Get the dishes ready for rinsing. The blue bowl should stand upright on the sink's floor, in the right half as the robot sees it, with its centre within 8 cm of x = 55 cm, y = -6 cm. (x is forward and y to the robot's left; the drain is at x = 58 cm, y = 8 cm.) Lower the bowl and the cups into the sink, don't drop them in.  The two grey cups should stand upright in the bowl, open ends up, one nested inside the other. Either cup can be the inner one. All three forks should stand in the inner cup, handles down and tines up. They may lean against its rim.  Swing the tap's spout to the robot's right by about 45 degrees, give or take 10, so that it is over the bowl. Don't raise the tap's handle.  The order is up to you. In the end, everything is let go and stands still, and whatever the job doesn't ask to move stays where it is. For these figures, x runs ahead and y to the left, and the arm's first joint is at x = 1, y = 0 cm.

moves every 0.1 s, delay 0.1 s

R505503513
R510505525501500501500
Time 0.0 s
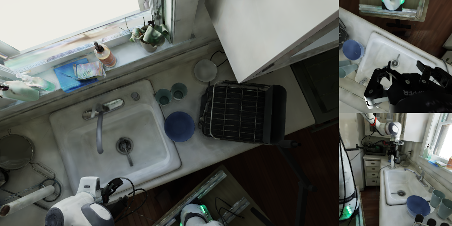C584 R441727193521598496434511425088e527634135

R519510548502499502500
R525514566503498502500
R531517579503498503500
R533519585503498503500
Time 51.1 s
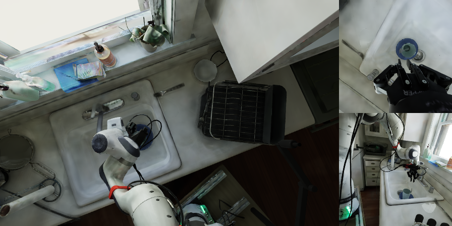C584 R454767258521597511452520415026e508645171

R545503578488469475500
R543503580488469475500
R542505579488469475500
R542506578488469475500
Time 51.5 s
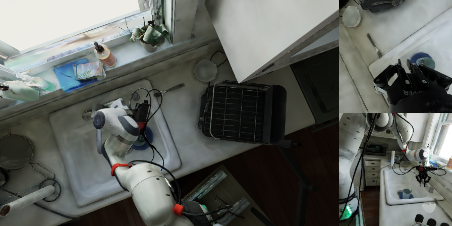C584 R470766281542590513485521403026e504654183

R541515573488471476500
R541523568488472477500
R536528558489475480505
R532530549490478482505
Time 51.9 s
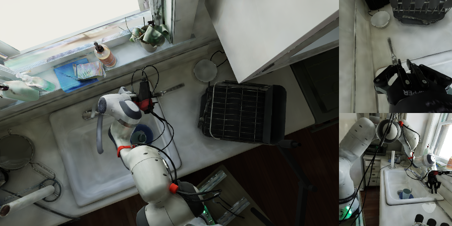C584 R483770302558579522519513403027e500666193

R523524537492483486500
R515519529493487490500
R507511519495491495500
R503505511496495498500
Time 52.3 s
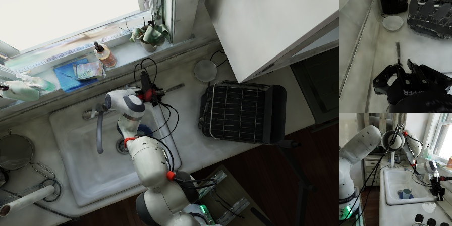C584 R491777313566570527535503406031e498676200

R501501506496497500500
R501500503497498501500
R501500502497498501500
R502501501497498501500
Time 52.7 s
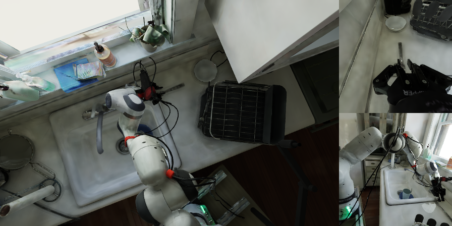C584 R491778315566569528538502407031e497678201

R502502500497499501500
R501502500
R500502499
R498503498
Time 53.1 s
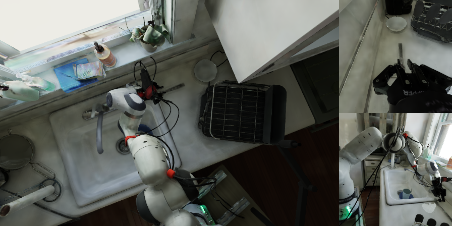C584 R492778315566570528539500408031e498678201

R497503498
R497502498
R498502499
hold
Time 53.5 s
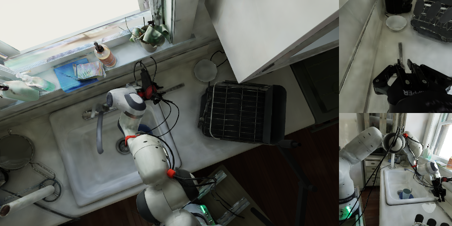C584 R492778315565571527539500408031e498678201

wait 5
R506502503
R512505507
R516513510
R517520512
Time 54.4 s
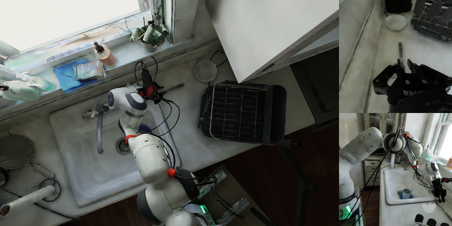C584 R493779316565571527538500408031e498679202

R512523509
R507523507
R502520505
R500516504
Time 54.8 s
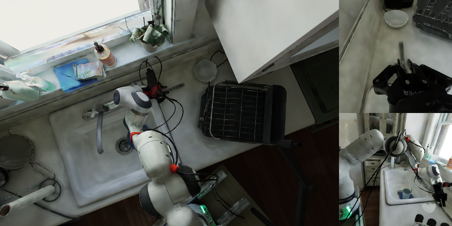C584 R497786317564572526538499408031e500683204

R500509504
R501504504
R501499504503500498469
R502498503502500498469
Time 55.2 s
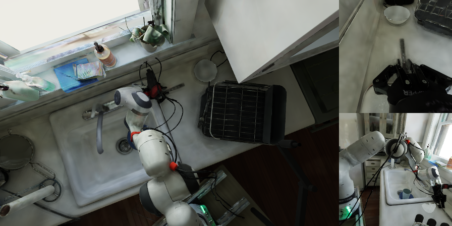C584 R496790317564572526539498408030e499685205

R502499503502500498471
R502499502502500498481
R502499502502500498490
R503499501502500498491
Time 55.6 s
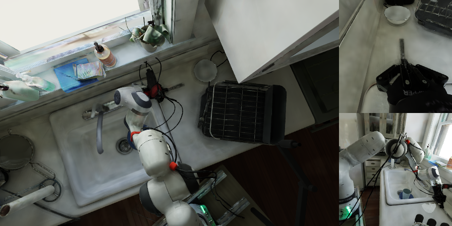C584 R496790318564572526539499408009e499685205

R503499501502500498491
R502499501502500498491
hold
hold
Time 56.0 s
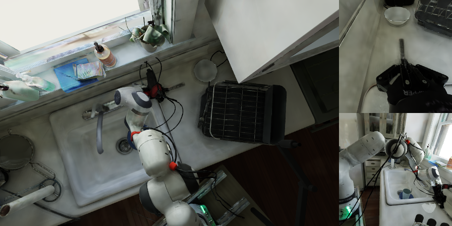C584 R497790318565571526539499408008e499685205

hold
hold
hold
hold
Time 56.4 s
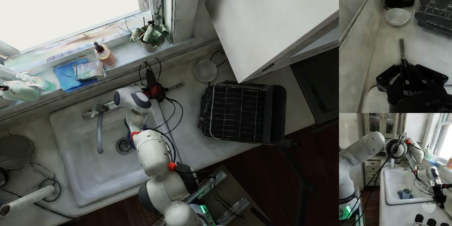C584 R497789318566570527539500408008e499685205

R501491498500501501492
R501482497
R498467487500509506492
R495453476499517510492
R488444456498531518492
R481440440497542525492
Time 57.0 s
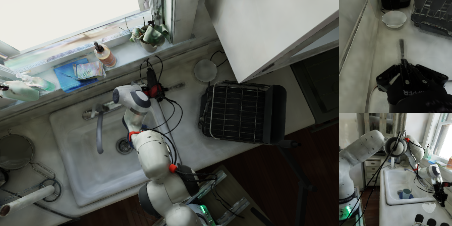C584 R496783317564573523529504404008e500682204

R474441430498549531492
R471442426499552533492
R468447423504552532492
R466451418508551530492
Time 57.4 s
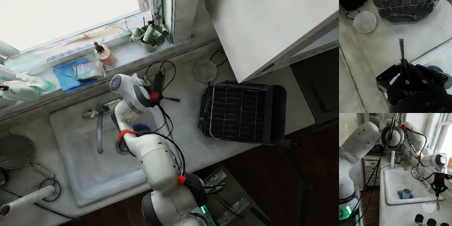C584 R488767301544590498479508402008e505669198

R463455414513549527492
R460457411517548525492
R460459407519548524492
R462460405520547523492
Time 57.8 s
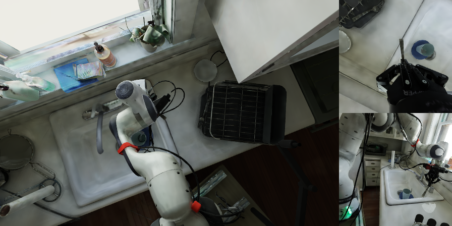C584 R475755285516599497432509427008e512651183

R464473406521545520492
R466484410522542516492
R478494429515530511492
R485508444515525506492
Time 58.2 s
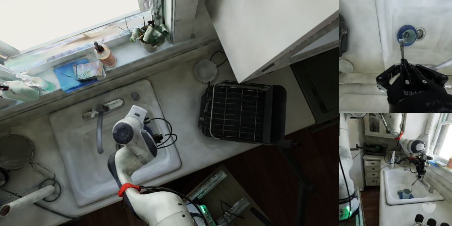C584 R461747264499599516406505467008e519638160

R494511463512519503492
R493518470514519501492
R492516474512517501492
R493521480514518501492
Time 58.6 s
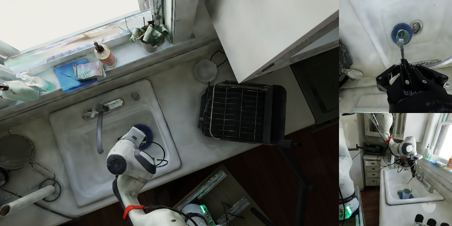C584 R456752254501595530401505490008e521636152

R496518486512516501492
R499523491513517501492
R500521495511515501492
R500525499512517501492
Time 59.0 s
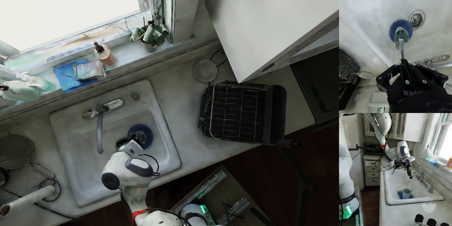C584 R455758250508590542400505508008e519636153

R501529501513518501492
R501526502511516500492
R501520503510514499492
R499508505507509498492
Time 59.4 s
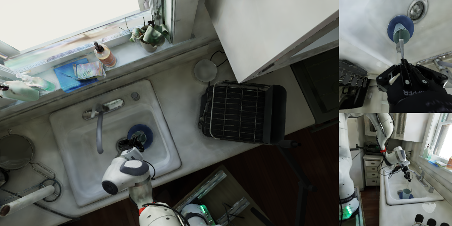C584 R456768249514585550403500525008e516638158

R498500506505505498492
R498495506503502498492
R499493505502501497492
R500493504502500497492
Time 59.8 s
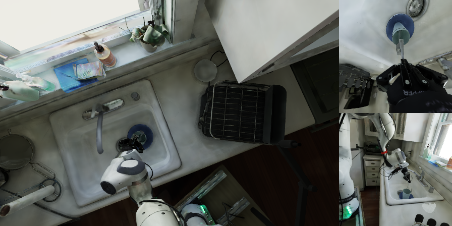C584 R455770249516584552405499531008e514639161

R500494503502500497492
R499496502
R500497501
hold
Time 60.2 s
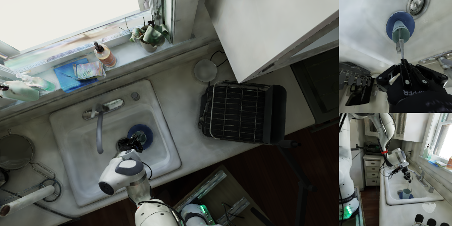C584 R455769250518583553405500531008e514639161

hold
hold
hold
R500509500
R500518500
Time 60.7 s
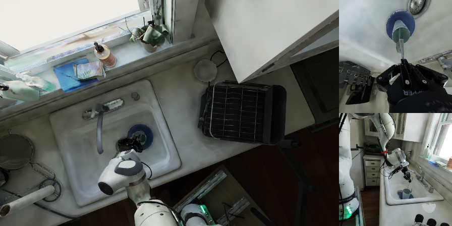C584 R455769250518582554405501531008e513640161

R500535499
R499548499
R498559500
R496565501
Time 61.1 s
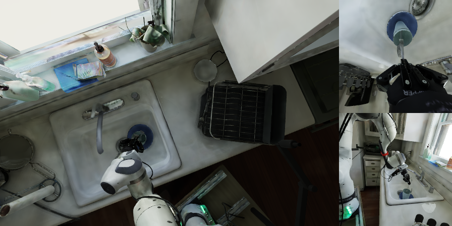C584 R456777250519581555405502531008e511642166

R495563501498501502492
R493560500498500503492
R492550499498500503492
R492541498498500503492
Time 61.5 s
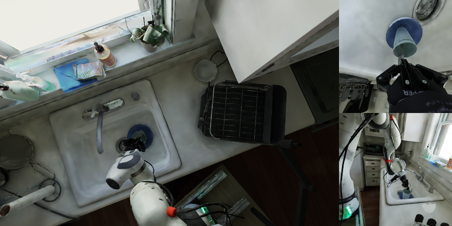C584 R456794249520581555405502531008e504649176

R493527499
R494516499
R496507500499500502531
R497503500499500502531
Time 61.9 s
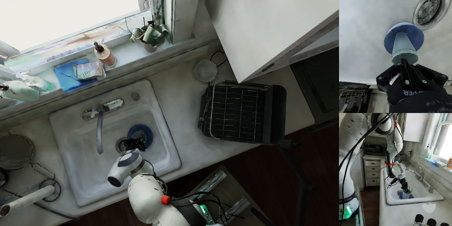C584 R455802249520582554405502532009e501654181

R498501499499500502531
R499501498499500502521
R498495492499500501513
R496488486
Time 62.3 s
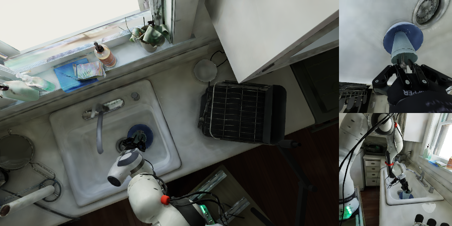C584 R454802249519582554405502532037e500654181

R495472478498497499500
R496458471497495496500
R503441470493487485500
R509449475494488485500
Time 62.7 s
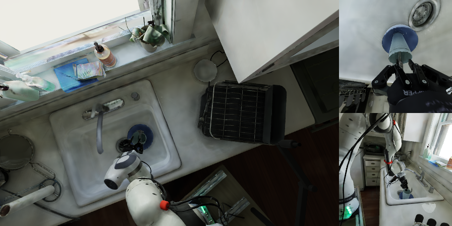C584 R450796246519582554404503528039e501651177

R516441478492481478500
R528443483490474470500
R529455486490477473500
R535453489489473469500
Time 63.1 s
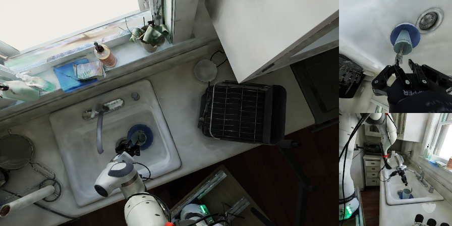C584 R451781243526581553404525508039e506644167

R530467489490480476500
R547472494488474469500
R562476499485468463500
R580479504483462456500
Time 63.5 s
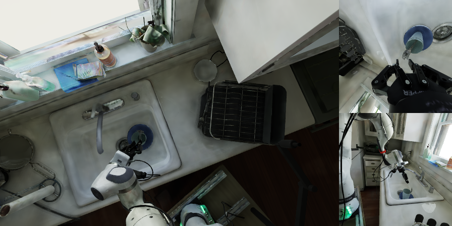C584 R459770244535576554416552481039e511640160

R589480509482459453500
R593485512480459453500
R594491512478461453500
R592501512475464455500
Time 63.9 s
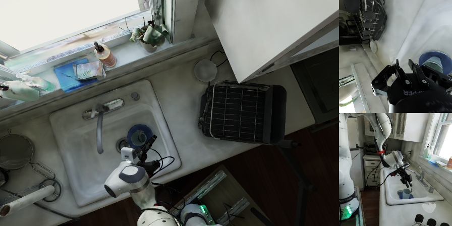C584 R483766249546567558463574444039e516638157

R590509513473467455500
R588516514471470456500
R585520515470471456500
R577524514470473457500
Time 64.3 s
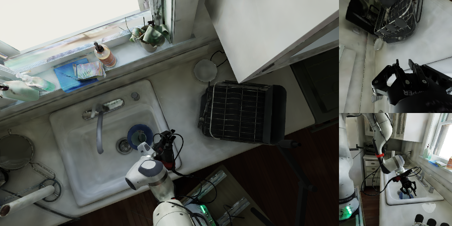C584 R509768255555558560519561423039e520638159

R570527513471474458500
R556527509474477463500
R545526506477480468500
R531520503482485475505
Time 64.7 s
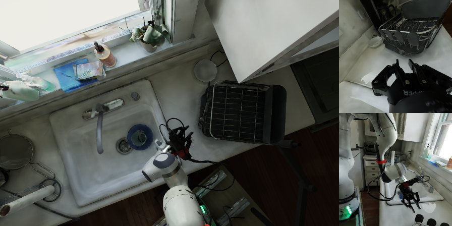C584 R530774260562549561558524422039e520640167

R523515503486489481505
R514509502491494488500
R508505501494497494500
R506503500496499497500
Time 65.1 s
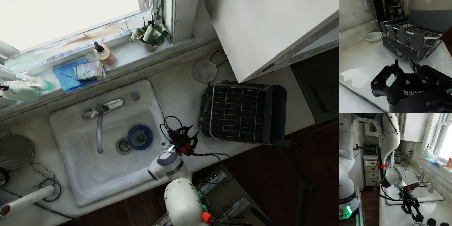C584 R536779261564545563569503427045e519643173

R505502499497500498500
R505502499
R505502499
R505502499
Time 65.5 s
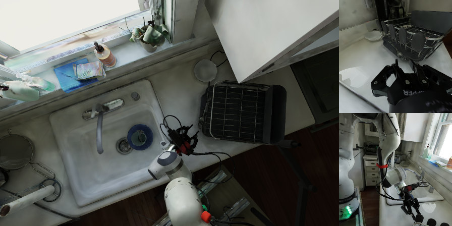C584 R536779261564545563570501428045e519643173

R504502499
R502501499
hold
hold
